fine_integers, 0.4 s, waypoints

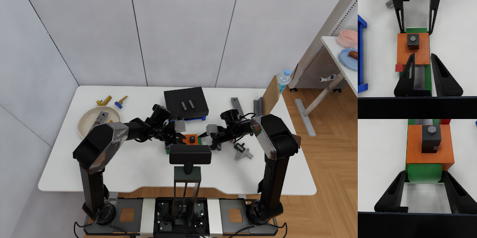R 281 -94 31, -5 83 -55, 100 6 0, 64. L 265 -8 85, 5 -76 -65, -100 -6 0, 29. Camera -133 22 853, 56 -1 -83, 0 -100 1
28126,-9364,3073,-15685,-16689,-8421,6392,26528,-755,8488,17635,-16657,8180,2862

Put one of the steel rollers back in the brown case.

28237,-10655,5263,-15728,-16695,-8400,6191,26593,804,8926,18131,-16213,8595,4292
